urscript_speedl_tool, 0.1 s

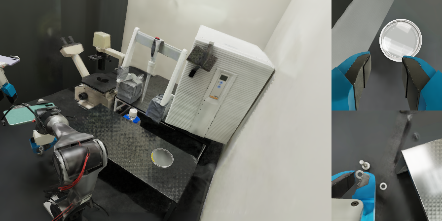R -351 708 569, -32 88 35, 74 1 67, 16. L -636 685 813, -1 95 30, 100 1 -1, 44. Camera 782, 15 54 83, 96 -27 0

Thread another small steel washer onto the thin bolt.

speedl(in_tool([0.009, -0.002, -0.004, 0.00, 0.00, 0.00]), a=5) # right
rq_move(253) # right
speedl(in_tool([0.000, 0.000, 0.000, 0.00, 0.00, 0.00]), a=5) # left
rq_move(184) # left
